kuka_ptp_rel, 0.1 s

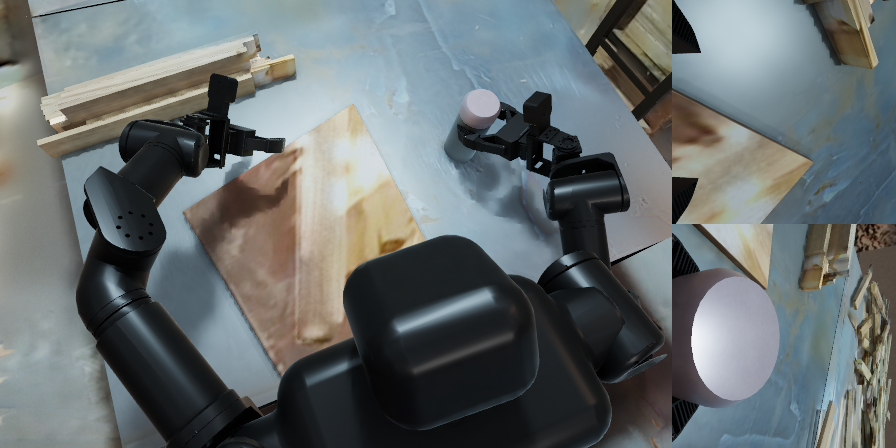R joints 11 -21 -28 -120 -10 41 46, 473 -383 125, 84 36 -40, 39 -92 0, 73. L joints 80 160 48 -61 113 22 -25, 612 40 81, 24 -63 -74, -71 -63 30, 94. Camera 31 108 1033, 33 -13 -94, -37 -93 0

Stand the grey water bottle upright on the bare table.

R: PTP_REL {A1 0.04, A2 0.02, A3 -0.06, A4 0.12, A5 -0.03, A6 -0.26, A7 0.11}
R: GRIP(94.4)
